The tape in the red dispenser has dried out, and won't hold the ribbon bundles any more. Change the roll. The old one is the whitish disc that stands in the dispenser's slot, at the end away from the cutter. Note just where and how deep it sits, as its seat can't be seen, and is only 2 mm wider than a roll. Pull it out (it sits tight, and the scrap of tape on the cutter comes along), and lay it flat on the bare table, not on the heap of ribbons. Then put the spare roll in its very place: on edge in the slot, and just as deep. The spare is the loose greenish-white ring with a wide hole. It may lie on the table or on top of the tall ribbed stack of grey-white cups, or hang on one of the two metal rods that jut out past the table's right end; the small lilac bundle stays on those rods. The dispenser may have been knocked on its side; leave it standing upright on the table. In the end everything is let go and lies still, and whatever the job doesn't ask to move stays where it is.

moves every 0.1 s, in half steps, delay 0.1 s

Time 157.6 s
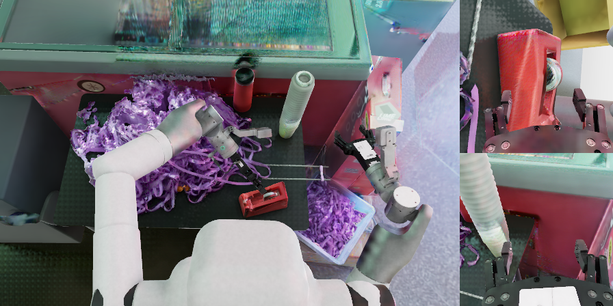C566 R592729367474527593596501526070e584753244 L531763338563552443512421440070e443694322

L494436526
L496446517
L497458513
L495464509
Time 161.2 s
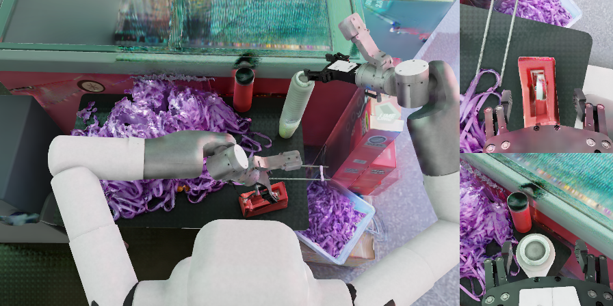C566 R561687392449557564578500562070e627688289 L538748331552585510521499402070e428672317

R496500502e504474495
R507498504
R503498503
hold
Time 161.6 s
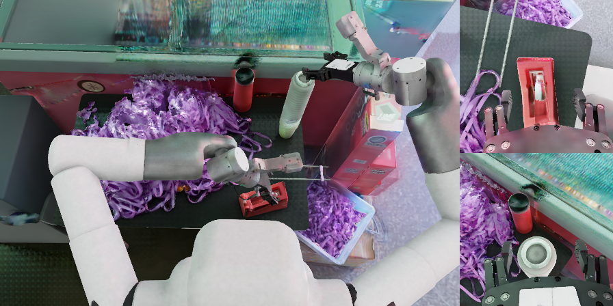C566 R560687393449557564578500562070e627685289 L538747331552585511520500402070e428672317

hold
hold
hold
hold
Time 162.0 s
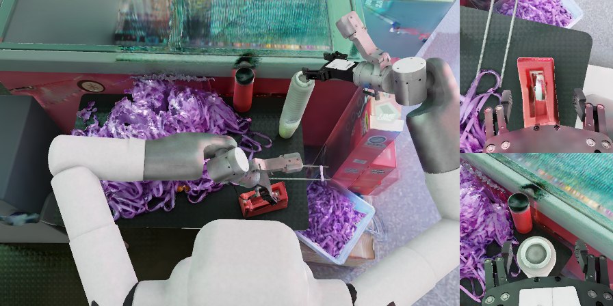C566 R560687393449557564578500563070e627686289 L538747331552585511520500402070e428672318

hold
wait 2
R494514501 L503520500500496500485
R489530504 L507538501500494500485
R480552502 L508560494497494500468
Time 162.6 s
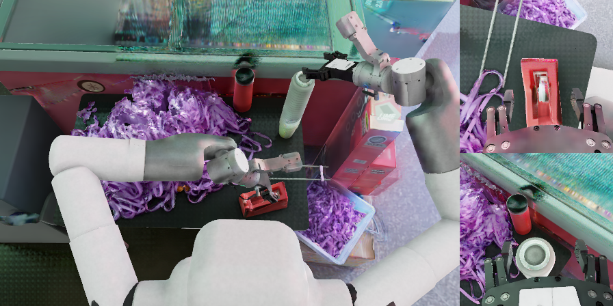C566 R560688393449556565578500562070e627686288 L539749332552584513522501403061e428673318

R476562504e503506497 L510568498497492500476
R482558500497498497493e504500495 L508564496497492503476
R493548499497498497493 L508554496499496502488
R494528501500500500492 L507538498498498499493e507536504
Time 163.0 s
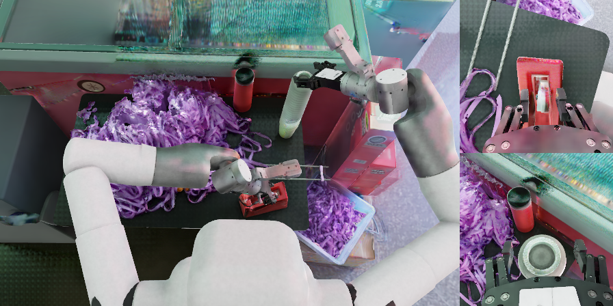C566 R556699394449557564578500563065e627688288 L541762332551584515527501404026e432680320

R497528497498500499495 L501530498e504530501
R497516497498498499470 L501516498497500500475
R498508499500498500472 L502506501499500502476
R498502499500500500482 L503502500500500500487
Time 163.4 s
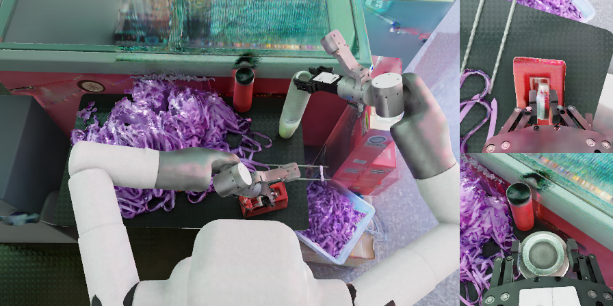C566 R556702394448557564578500563044e628689287 L541766331551585514527500404009e432684320

R500504497498500499490 L502500501500500500492
R498504496500500500490 L502500501500500500492
R497502497500500500490 L502500501500500500492
hold
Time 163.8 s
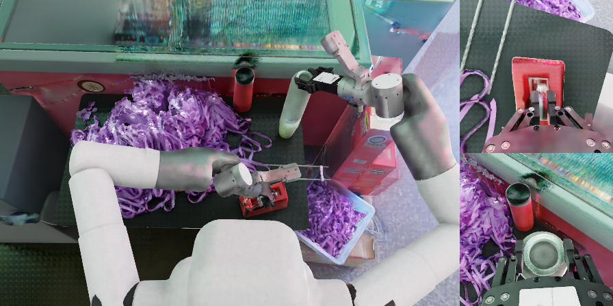C566 R556702394449557564578500562044e628689287 L541766331551585515527500404009e433684320

hold
R500490500 L502496501
R500480500 L502492501
R499476502e502476501 L502490501
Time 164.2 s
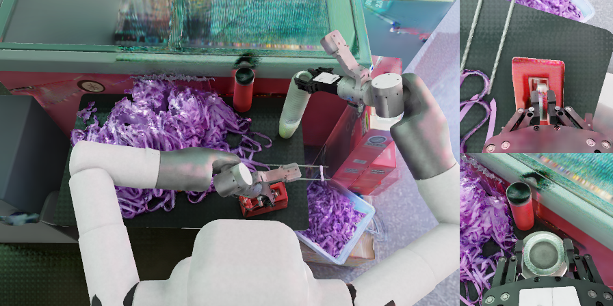C566 R556701394449558564578500562044e628688287 L541766331551585514527500404009e433683320

R499476502e503474500 L502488501
R506478502 L502488501
R505478504 L502486501
R503484503 L503486500
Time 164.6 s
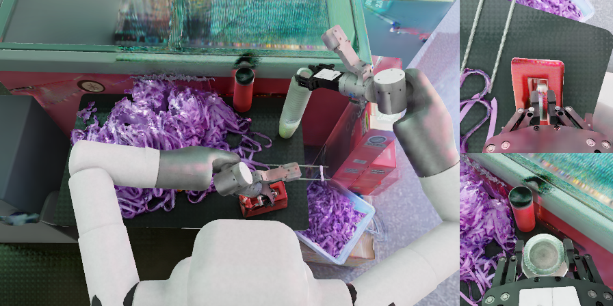C566 R556698394449558564578500563044e628685287 L540765331550585514527500404009e432683320

R500488503 L503484500
R499492502 L503482500
R499494502e503486497 L504484501
R500496500e503486497 L500492500
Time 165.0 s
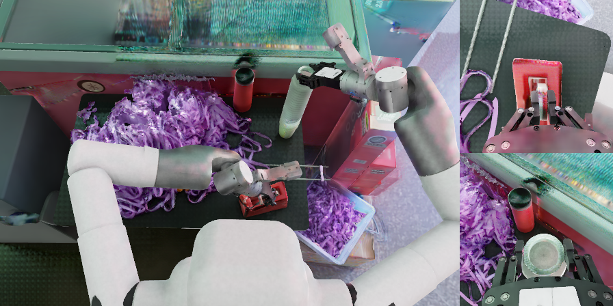C566 R555697394448558563578501563044e628684288 L541762332551585515528500404009e432682320

R506496502
R503494503
hold
hold
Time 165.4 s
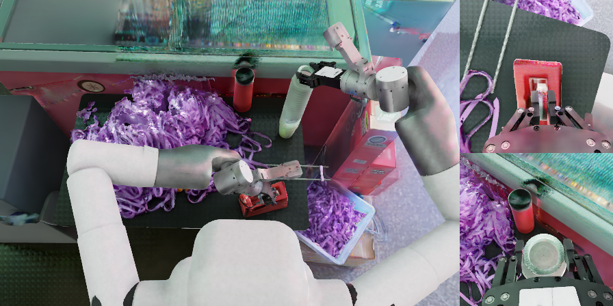C566 R556696394449557564578500563044e628683287 L541762332551585515528500404009e432682320

hold
hold
hold
hold
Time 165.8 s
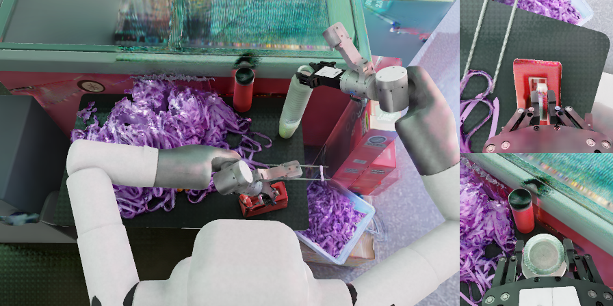C566 R556696394449557564578500562044e628683286 L541762331551585515527500404009e431681320

hold
R495500488506494499490 L500476500
R486500476513490497490 L500452500
R476504457519484495490 L485438503495496493492
R468506445524478496490 L467438502489492488492
R481508461515486497490 L473464504494494492492
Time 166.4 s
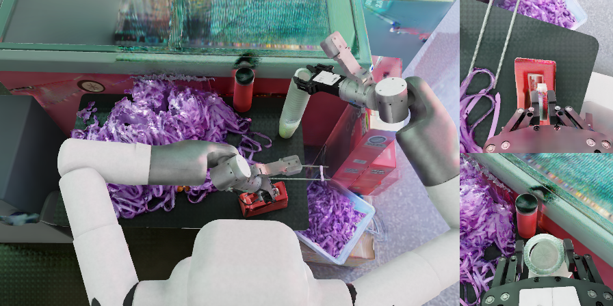C566 R552695387443549566571489570044e631684281 L538752331554584512530494405009e426678317

R480516468514486496490 L462486502489492488492
R468516463522480495490 L441500496480490481492
R473518467515484497490 L445504501483488486492e428532456
R470524470515484497490 L444508498482488488492e434532451
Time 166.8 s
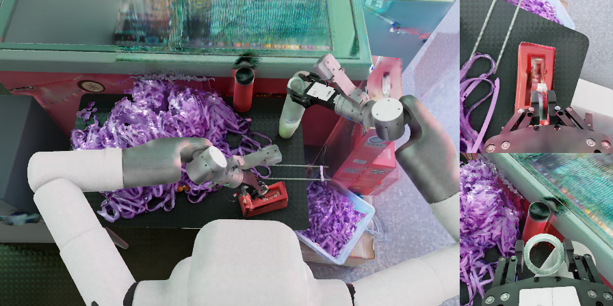C566 R547697381437542565563478575044e634685275 L528750331561579508535483408009e413680310

R463524469522480495490 L440504494478488479492
R470526473514486496490 L449506502484488484492
R468528476515486497490 L447516498483488486492
R458530476524480496490 L441518493477488481492
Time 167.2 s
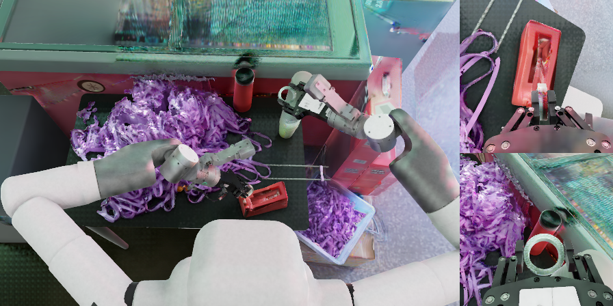C566 R541699377431533564554465577043e635687272 L519750330570571503537467413009e401684300

R467532478514484496490 L450522500482488488492
R467532480514484496490 L453528503483488486492
R455532479524480496490 L449534496478486479492
R464532481514484499490 L452536502482486488492
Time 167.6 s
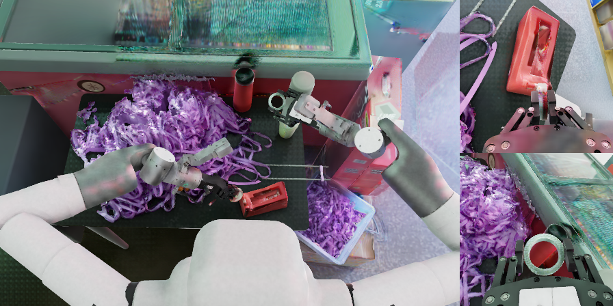C566 R534705373424526559543451576043e634689273 L509754330579562500539450422009e395687291

R464530481513486497490 L456540500483488489492
R458528481521482497490 L454544499478488482492
R464530481515484497490 L453548500480488486492
R467532483515486497490e491526514 L462554499488492493492
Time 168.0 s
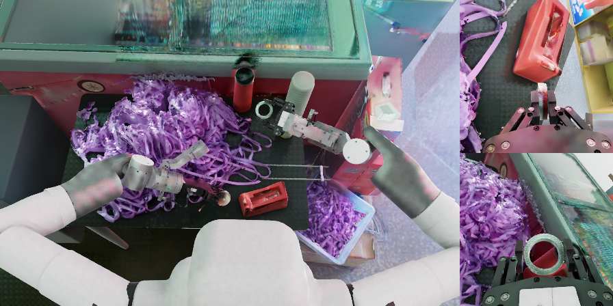C566 R527710370418521553533442574043e633692275 L500761330585553499539437433009e391690285

R460530482521482497490e489530517 L466560498492496494492
R464528483516484500490 L467558496493496496492
R463530485517484498490 L483546496494498498492e503524497
R454536480524480496490 L495540496e506524502
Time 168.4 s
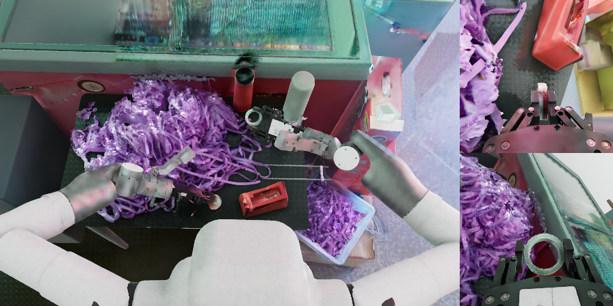C566 R520714367413515546524430567043e631696278 L495771330586551499538434436009e391693284

R457534480518482497490 L501524498497500500516
R469526484513488497490 L501510498499500502516
R484512492507494498490 L484492500500500500513
R493506496 L469480500
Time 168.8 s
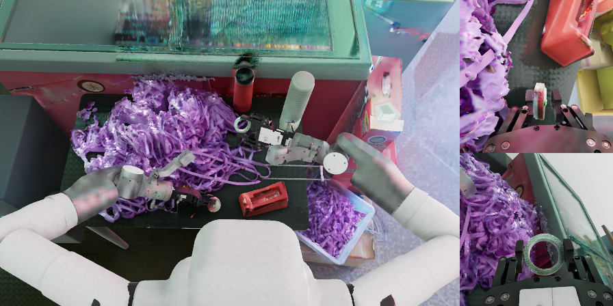C566 R514719364409512539516422561043e629699281 L494773330586551498538433437023e391695283

L467456509503500497500
L477436515507500495500
L489450514505500497500
L500452518505500497500
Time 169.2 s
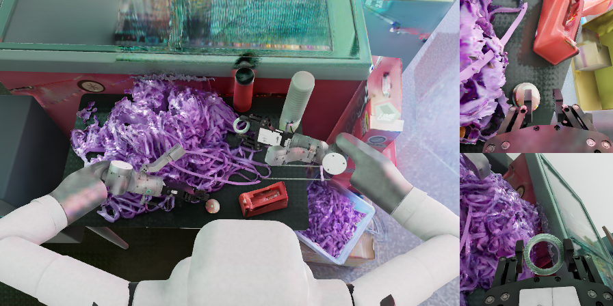C566 R513719364409512539516423561043e629699282 L489764332587549500537434435023e389691279

L511442522506500492500
L514430530508500491500
L509458518504502495500
L511458522507502495500
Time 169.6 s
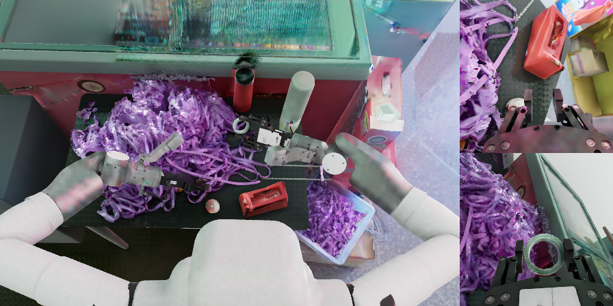C566 R513719364409512539516423561043e629699282 L490754336589545502535434433023e388690278

L516450531508500494500
L518438544509500492500
L511464527505502497500
L513466529504502495506
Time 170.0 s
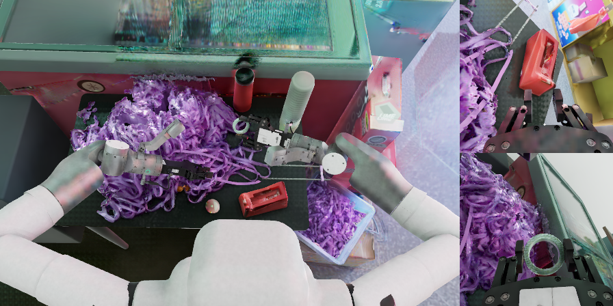C566 R513719364409512539516423561043e629699282 L493744342591541503531437429023e389689281

L516454537505500494506e509508518
L521442546509500492500e511508522
L513466529505500494500
L514468527504500495500
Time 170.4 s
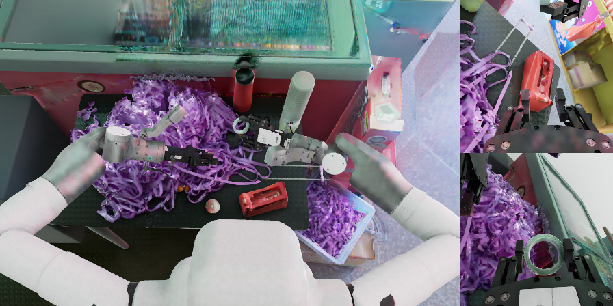C566 R513719364409512539516423561043e629699282 L497735349593537505529438427029e391689284

L516456537505500494500
L521442546509502492500
L513464529505502497500
L512468526504500495506
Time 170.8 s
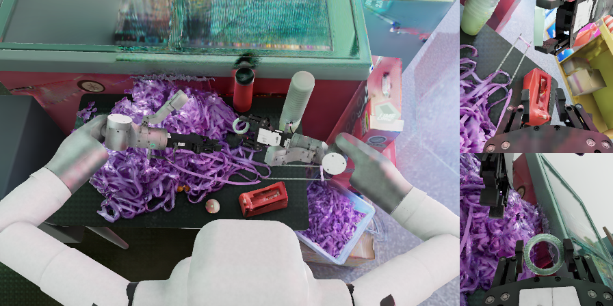C566 R513719364409512539516423561043e629699282 L499727355594534506526440425029e393689288

L513466529504500495506
L513464529507500495500
L511470525504500495500
L509476520
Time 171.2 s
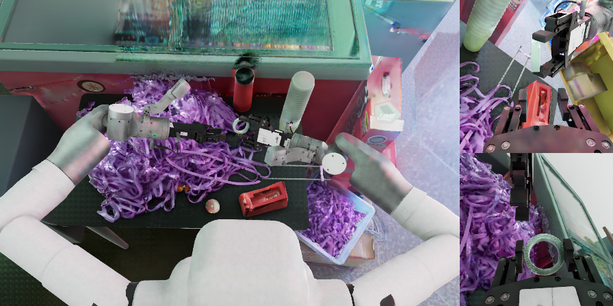C566 R513719364409512539516423561043e629699282 L502720361595530507524441423034e395688291

L505486512
L505488509503500497500
L505488509
L505488509
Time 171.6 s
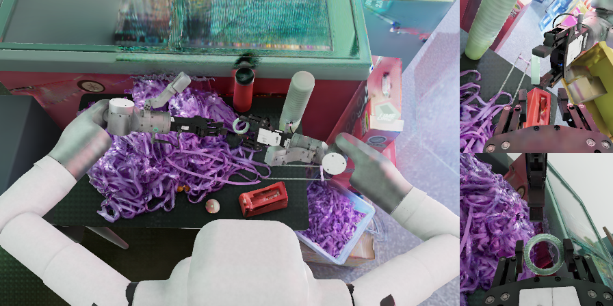C566 R513719364409512539516423561043e629699282 L503717363595529507524442422034e396687293

L504488508501502498500
L505488509
L505490509503500500500
L505492507
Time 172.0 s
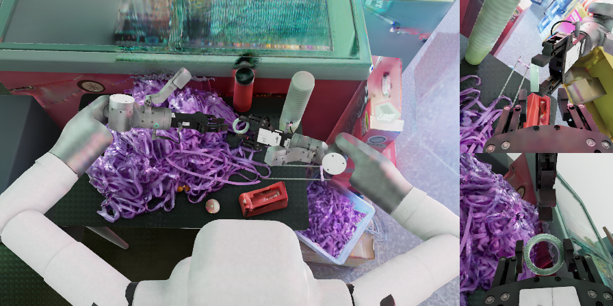C566 R513719364409512539516423561043e629699282 L503715365596528507523442422034e397687294

L502496504
hold
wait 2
L512504507
L524508509
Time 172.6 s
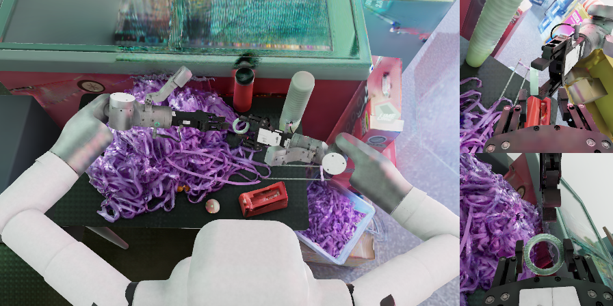C566 R513719364409512539516423561043e629699282 L504715366596529508523443421034e398687295

L529510509500500497494
L524510509498500499494
L518510507
L516508506
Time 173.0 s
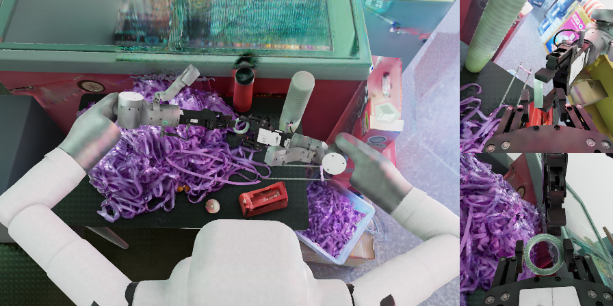C566 R513719364409512539516423561043e629699282 L509716368596528507523443421029e400688298

L510506503
L510506503
L512506505
L515508504
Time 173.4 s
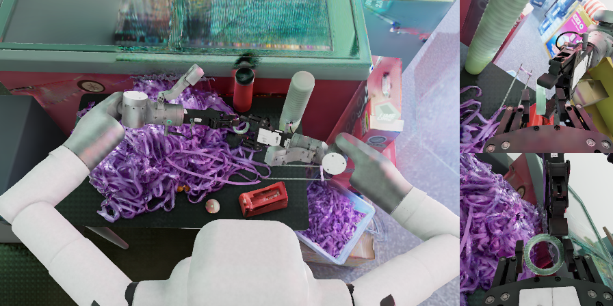C566 R513719364409512539516423561043e629699282 L511717368596528507523443421029e401688300

L510506503
L506506502500500500471
L502504501500500500471
L499504502500500500483
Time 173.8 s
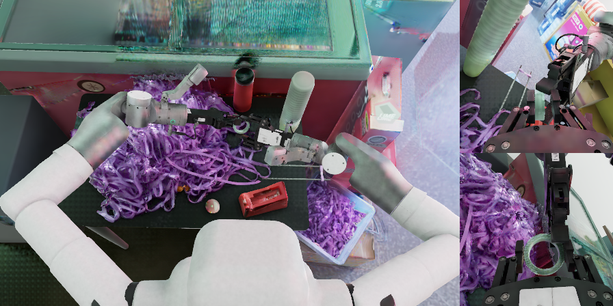C566 R513719364409512539516423561043e629700282 L513717369596528507523443421009e403689301

L500502500500500500492
L500504500500500500492
L500504500500500500492
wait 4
R500500500500500500520
R500500500500500500520
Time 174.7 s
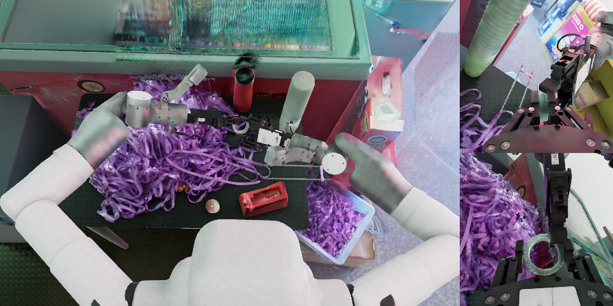C566 R513719364409512539516423561047e629700282 L513718369596528507523443421009e403689301

R500500500500500500514
hold
hold
hold
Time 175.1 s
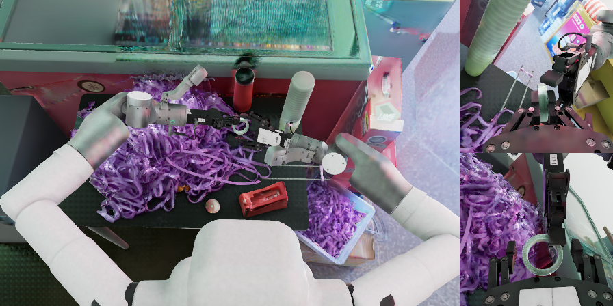C566 R513719364409512539516423561061e629699281 L513718369596528507523443421009e403689301

hold
R520498491500500500506
R540496483500500500506
R560494484500504500507 L486494499
R568492486500506500500 L471490494
R567492488500506500500 L464490496
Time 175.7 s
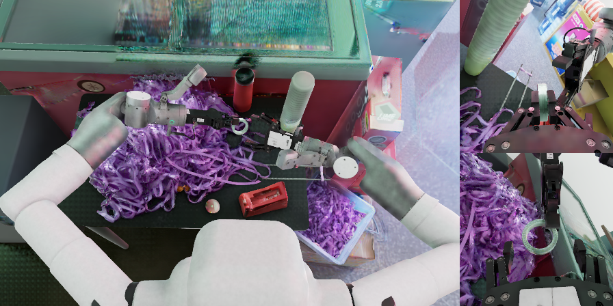C566 R524718361409512541517422561069e633696274 L510717368596528507523442421009e402688300

R567494491500508500500 L488504483505502509492
R569494492500510500500 L511520471510506519492
R573492493500510500500 L523524459510508519492
R573492493500508500500 L528526460509506520492
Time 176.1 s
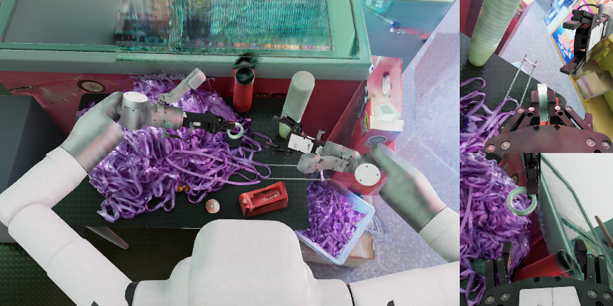C566 R536716359412511545521422560069e636692265 L510719365593535507526448418009e400687298

R573492493498510499500 L530530460511506522492
R575494494498510499500 L536528460512508520492
R574492492500510500500 L539530457511508522492
R576494493500510500500 L540532455512508523492
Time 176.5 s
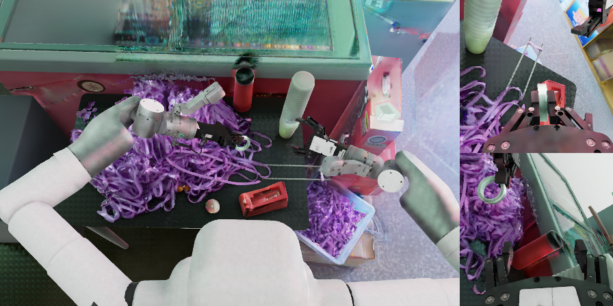C566 R552714357415511551525423558069e638686254 L517726357586551507530460414009e402685300

R566496495498510499500 L536528460510508519492
R552498496498508499500 L537530458511508522492
R542498496 L540536455512508526492
R533500498500504500500 L537524458510508519492e525506523
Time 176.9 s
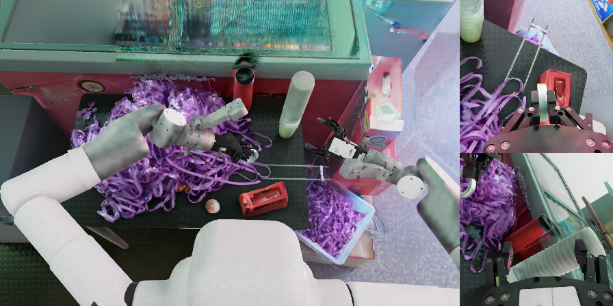C566 R563713356417511555527423557069e639683248 L524733349577564508532473409009e406684304

R517502501 L536526460509508520492e531508525
R504502498 L540534458512506523492
L539526457509508518492
L536528457507508519492
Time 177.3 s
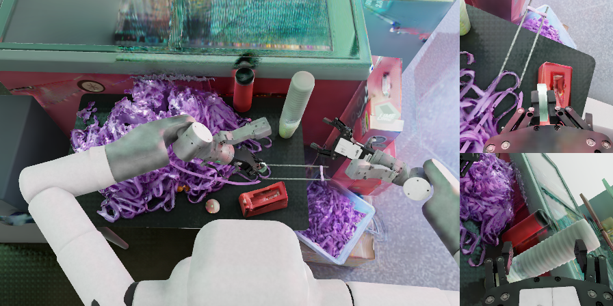C566 R565713356418511556528423556069e639682246 L531739342567574510532484406009e413684310

L539534459512508523492
L537528455510510519492
L528528466506506515492
L521532478505504512492
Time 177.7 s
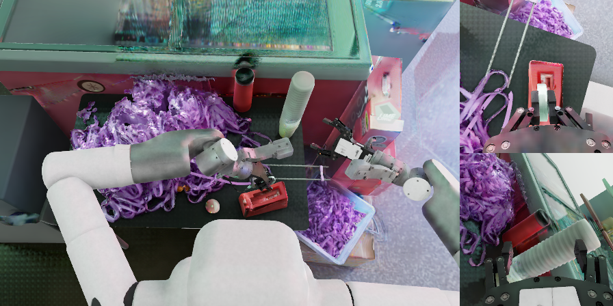C566 R565713356418511556528423557069e639682246 L537745335557581513530495405009e422684316

L518532478504504511492
L513526485504502508492e531486513
L511520486502502507492e525484510
L504518495503502505492
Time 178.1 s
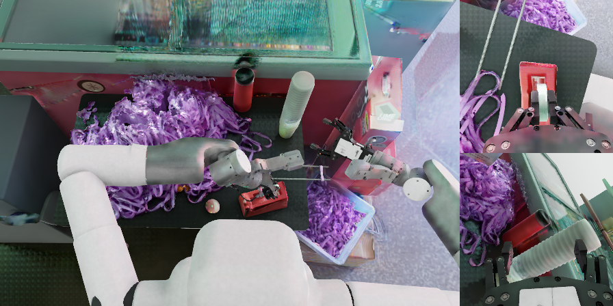C566 R565713356418511556528423557069e639682246 L541750332552584514528499404009e428683318

L500518500
L499518502
L498516499
L500516497
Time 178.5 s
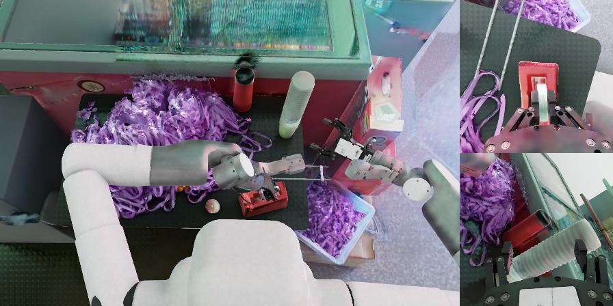C566 R565713356418511556528423557069e639682246 L541753332551585515527500404009e430683319

L501516498
L500510500
L498504499
hold
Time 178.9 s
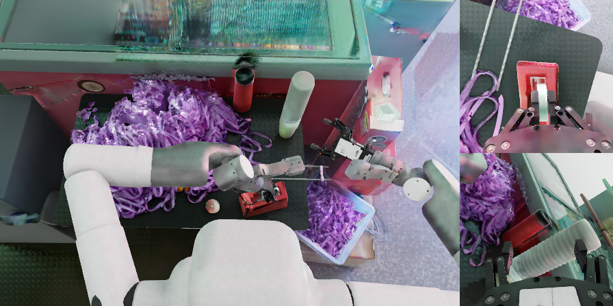C566 R565713356418511556528423557069e639682246 L541755332551585515527500404009e430684319

hold
L500508500
L501514498
L500516497
L501516498
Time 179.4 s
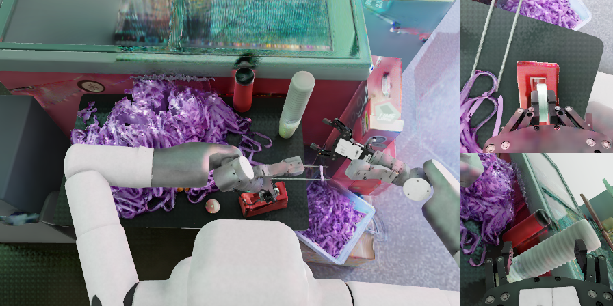C566 R565713356418511556528423557069e639682246 L541756331551585515527500404009e430685319

L500516500
L501514498
L500514497
L501516498
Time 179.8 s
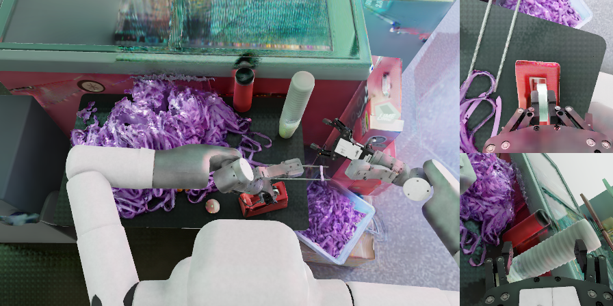C566 R565713356418511556528423557069e639682246 L541759332551585515528500404009e430686319

L498516499
L500514500
L500516500
L500514500
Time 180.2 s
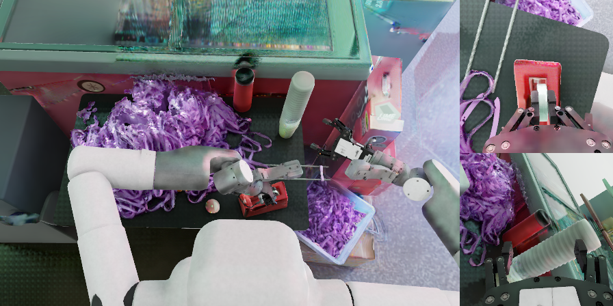C566 R565713356418511556528423557069e639682246 L541761331551585515527500404009e430688319

L498516499
L500516500
L500514500
L500514500
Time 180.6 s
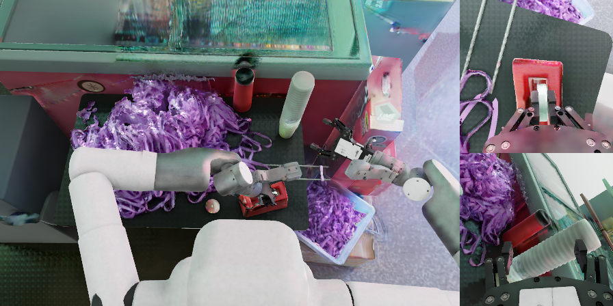C566 R565713356418511556528423557069e639682246 L541764331551585515528500404009e431689319

L500516500
L498516499
L500500500
hold
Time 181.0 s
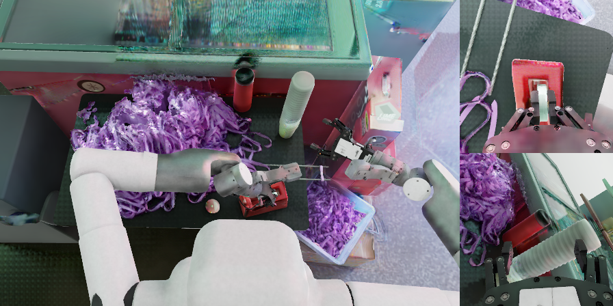C566 R565713356418511556528423557069e639682246 L541765332551584515527500404009e431690319

hold
hold
hold
L499500502501500498520
L499500502501500498520
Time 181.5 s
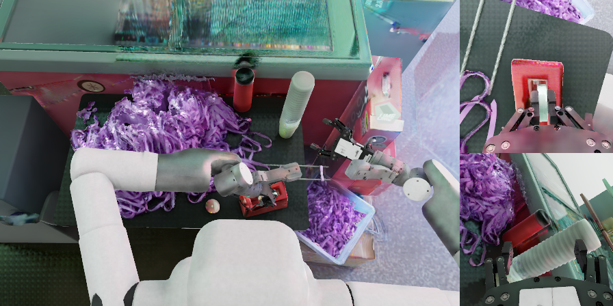C566 R565713356418511556528423557069e639682246 L541765332551584515527500404011e431690319

L498500499500500500516
hold
hold
hold
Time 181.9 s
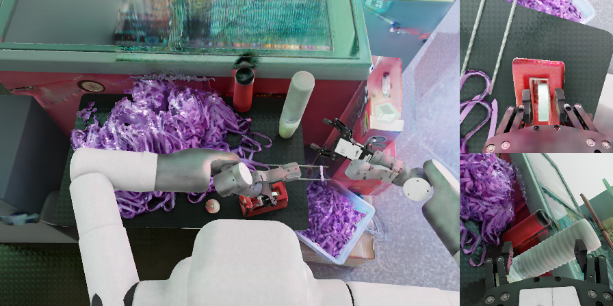C566 R565713356418511556528423557069e639682246 L541765332551585515528500404028e431689319

hold
L500476500
L498454499
L489424501501500498516
L477408499501500498516
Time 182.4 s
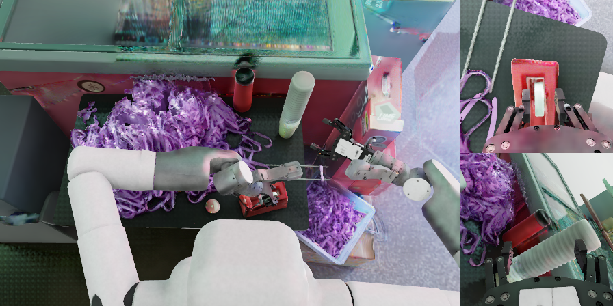C566 R565713356418511556528423557069e639682246 L540758330551585514527499404033e429686319

L477420502503500500517
L483440502503500500509
L492470501503500500505
L497488503
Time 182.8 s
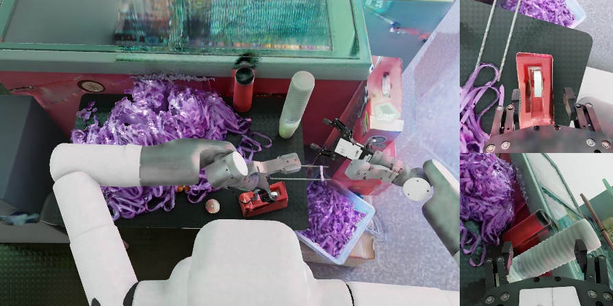C566 R565713356418511556528423557069e639682246 L537745330552584515527500404049e425680317

hold
hold
hold
hold
